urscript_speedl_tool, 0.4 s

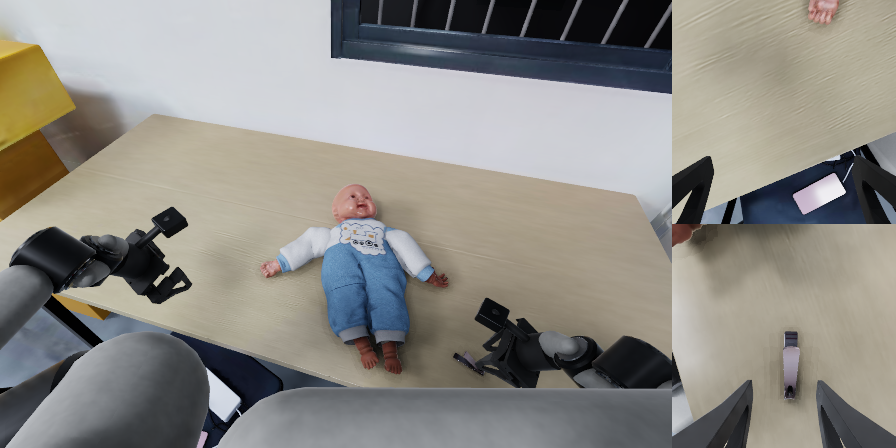R 285 621 259, -41 86 29, 59 1 81, 41. L -317 526 386, 23 87 43, 75 12 -65, 89. Base. Camera 691, 0 71 70, 100 0 0

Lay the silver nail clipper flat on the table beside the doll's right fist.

speedl(in_tool([-0.032, -0.004, 0.076, 0.02, -0.04, 0.02]), a=5) # right
rq_move(141) # right
speedl(in_tool([0.000, 0.000, 0.000, 0.00, 0.00, 0.00]), a=5) # left
rq_move(2) # left
set_base([0.000, 0.000, 0.000])
